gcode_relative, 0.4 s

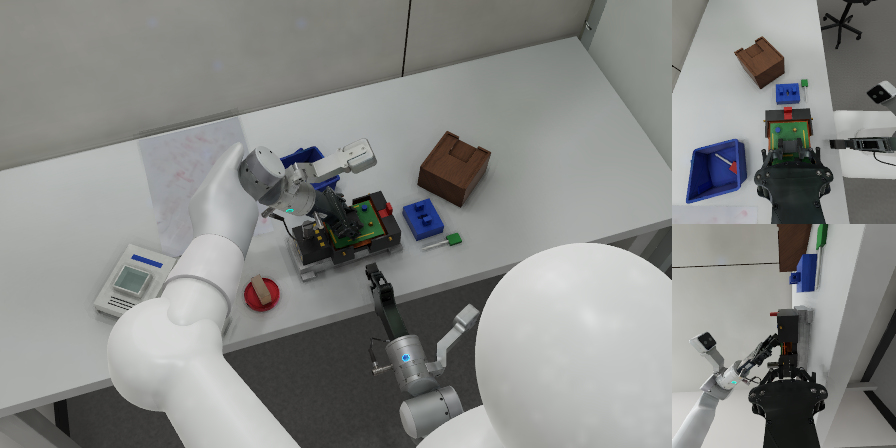R 455 14 58, 100 4 0, 0 0 -100, 11. L 555 21 89, 4 -64 -77, -100 -7 0, 26. Camera -76 235 1119, 51 -15 -84, -28 -96 0

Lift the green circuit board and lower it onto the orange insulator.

T1 G91 G1 X0.0 Y0.0 Z0.0 A0.0 B0.0 C0.0 S11.2
T2 G91 G1 X0.3 Y0.0 Z0.3 A-0.1 B-0.1 C0.1 S39.5
